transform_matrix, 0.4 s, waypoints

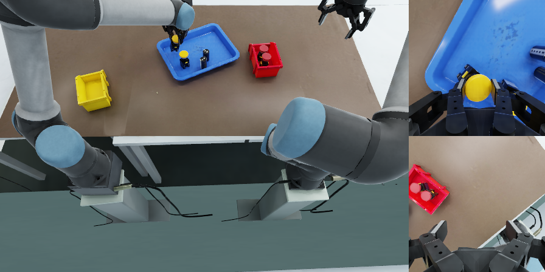R 332 -423 335, 2 -1 -100, -69 -72 0, 85. L 566 107 99, 0 0 -100, -53 -84 0, 36. Camera -297 -1 865, 44 -1 -90, -2 -100 0
right matrix: 0.722 -0.692 0.016 0.332 -0.692 -0.722 -0.010 -0.423 0.019 -0.004 -1.000 0.335; gripper: 0.085
left matrix: 0.845 -0.535 0.002 0.566 -0.535 -0.845 -0.002 0.107 0.003 0.001 -1.000 0.099; gripper: 0.036

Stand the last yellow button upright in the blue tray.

left matrix: 0.845 -0.535 -0.003 0.565 -0.535 -0.845 0.001 0.107 -0.003 0.001 -1.000 0.075; gripper: 0.000
